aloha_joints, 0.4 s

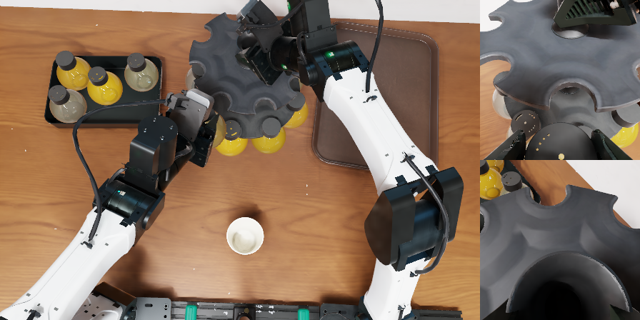R joints 23 117 105 -32 -24 -23, 493 16 240, 47 62 -63, 82 -58 4, 38. L joints -24 69 41 3 2 1, 358 90 231, 82 -39 -42, -43 -90 -1, 42. Camera 37 26 905, 33 0 -94, 3 -100 2
[-0.414, 1.210, 0.712, 0.046, 0.043, 0.018, 0.45, 0.395, 2.035, 1.840, -0.561, -0.414, -0.406, 0.41]

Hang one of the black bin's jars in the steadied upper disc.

[-0.447, 1.231, 0.729, 0.073, 0.011, -0.010, 0.39, 0.396, 2.048, 1.854, -0.595, -0.409, -0.411, 0.35]
